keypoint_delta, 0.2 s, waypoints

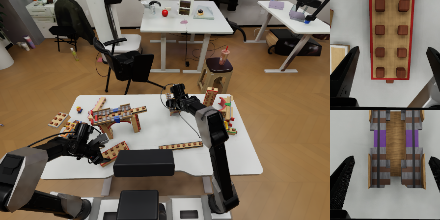R 68 683 610, -14 70 70, 99 4 17, 92. L -295 734 304, 40 87 28, 57 0 -82, 84. Camera 804, 1 78 63, 100 -1 0

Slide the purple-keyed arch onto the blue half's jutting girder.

R502508512500503499508497501 L501501499498500507501498499
